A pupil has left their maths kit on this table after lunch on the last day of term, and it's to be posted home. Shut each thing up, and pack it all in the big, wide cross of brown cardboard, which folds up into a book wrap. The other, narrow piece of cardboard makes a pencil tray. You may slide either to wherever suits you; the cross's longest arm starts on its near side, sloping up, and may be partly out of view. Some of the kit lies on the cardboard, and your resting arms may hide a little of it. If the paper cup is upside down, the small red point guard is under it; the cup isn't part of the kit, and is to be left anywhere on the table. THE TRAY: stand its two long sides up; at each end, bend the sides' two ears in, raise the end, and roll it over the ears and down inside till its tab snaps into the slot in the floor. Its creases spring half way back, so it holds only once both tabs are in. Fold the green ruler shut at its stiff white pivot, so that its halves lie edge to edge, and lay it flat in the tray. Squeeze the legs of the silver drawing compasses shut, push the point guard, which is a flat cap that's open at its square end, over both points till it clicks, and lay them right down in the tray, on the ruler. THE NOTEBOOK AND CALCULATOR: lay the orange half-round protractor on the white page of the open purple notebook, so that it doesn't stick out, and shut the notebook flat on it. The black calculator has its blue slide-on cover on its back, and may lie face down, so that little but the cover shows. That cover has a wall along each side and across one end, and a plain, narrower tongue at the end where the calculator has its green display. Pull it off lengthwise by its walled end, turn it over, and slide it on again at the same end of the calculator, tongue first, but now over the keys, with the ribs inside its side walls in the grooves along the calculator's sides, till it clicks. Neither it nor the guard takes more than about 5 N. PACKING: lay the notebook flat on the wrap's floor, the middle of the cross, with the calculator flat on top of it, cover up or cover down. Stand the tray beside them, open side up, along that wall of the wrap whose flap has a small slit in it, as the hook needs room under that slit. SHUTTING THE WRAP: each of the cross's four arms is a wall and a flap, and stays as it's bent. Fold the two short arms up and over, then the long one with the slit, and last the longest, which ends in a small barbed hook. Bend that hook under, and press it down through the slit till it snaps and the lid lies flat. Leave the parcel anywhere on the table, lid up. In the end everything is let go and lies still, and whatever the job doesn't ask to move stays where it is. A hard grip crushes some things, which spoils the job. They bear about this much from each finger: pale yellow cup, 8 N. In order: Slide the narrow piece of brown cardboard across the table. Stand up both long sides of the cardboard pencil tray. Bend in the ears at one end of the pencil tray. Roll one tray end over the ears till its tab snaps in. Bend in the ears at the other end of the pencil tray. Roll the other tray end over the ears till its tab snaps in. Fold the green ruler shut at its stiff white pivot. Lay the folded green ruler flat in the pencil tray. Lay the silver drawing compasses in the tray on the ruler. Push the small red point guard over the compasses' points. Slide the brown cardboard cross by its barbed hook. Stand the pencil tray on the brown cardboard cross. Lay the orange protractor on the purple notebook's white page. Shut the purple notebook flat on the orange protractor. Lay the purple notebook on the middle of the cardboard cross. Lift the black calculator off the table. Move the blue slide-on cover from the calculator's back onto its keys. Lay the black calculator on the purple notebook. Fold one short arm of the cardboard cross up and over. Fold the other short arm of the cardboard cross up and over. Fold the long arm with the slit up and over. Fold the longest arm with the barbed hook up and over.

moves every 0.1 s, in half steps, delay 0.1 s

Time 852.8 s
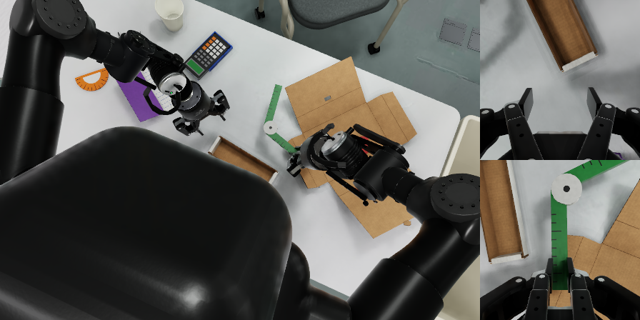C580 R530740295477596517561501579018e575635254 L480743314528595486580484558068e421636325

R432484509504458505490 L488500533468426496517
R477494503503488501490 L490500532466428497511
R499502498 L489504520480458500506
L490504506494488500500
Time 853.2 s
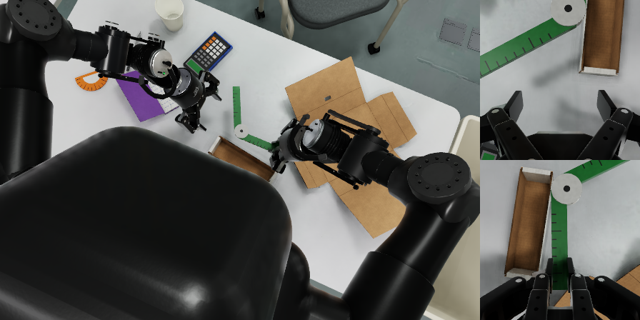C580 R519737297471595512539500592018e568632260 L480742320539590483542499591086e412640323

hold
hold
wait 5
L527500491
L553498482
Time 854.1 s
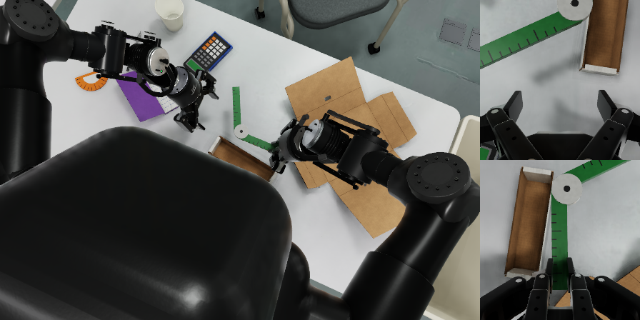C580 R519737297471595512539500592018e568632260 L480743321539590483538501592086e413641323

L568498472
L568498472
L561498475
L555498475
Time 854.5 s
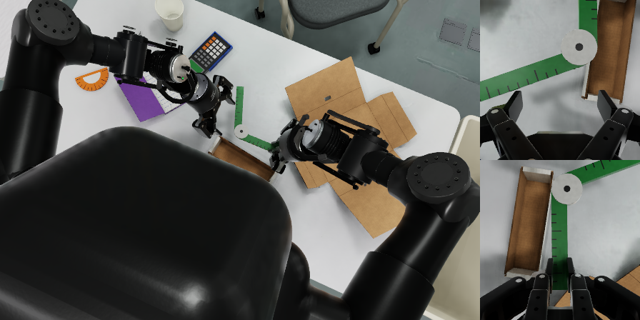C580 R519737297471595512539500592018e568632260 L491742316539590483538501592086e419643323

Re492490508 L549500477
Re492488508 L549500477
L550498475
L550498475
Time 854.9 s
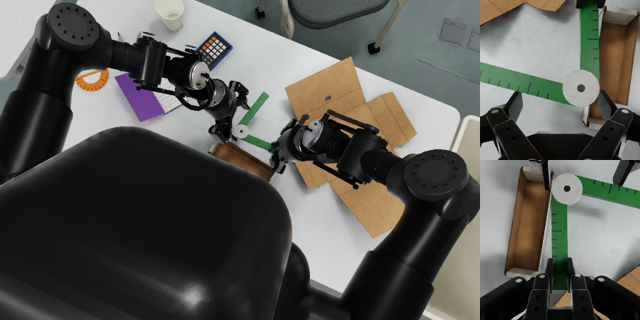C580 R519737297472595512539500592018e568631261 L501742313539590483538501592086e426646322

L528494478502502499486
L506488484502502499486
L494486485500502500476
L491486489500500500483
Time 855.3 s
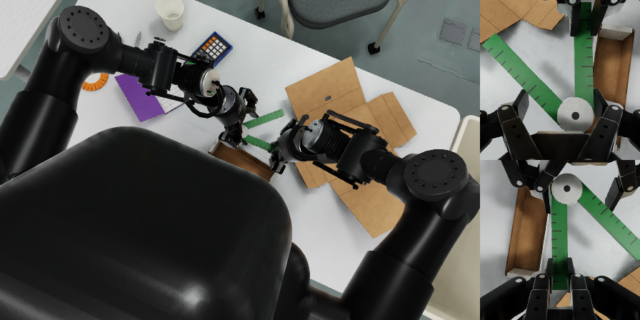C580 R519737297471595512539500592018e567631261 L505741309540590483539500592071e430646322

L495488487500500500475
L496492491500500500483
L497494493500500500475
L498494494500500500482e503484503
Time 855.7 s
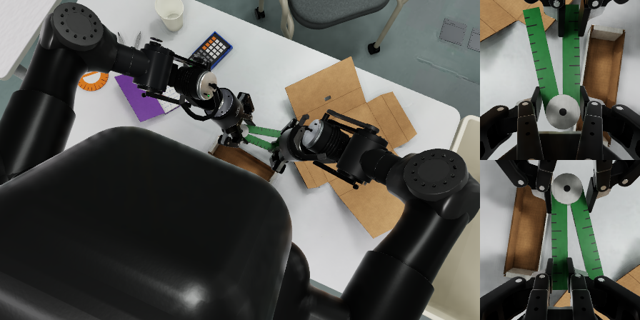C580 R519737297472595513539500592018e567631261 L504739307539590483539500592041e428645322

L498494496500500500487e506486504
Re495494504 L502496499502502499488
R502502499500500500514e495494504 L504498498501502497485
R502502499500500500505 L503498497499502498485
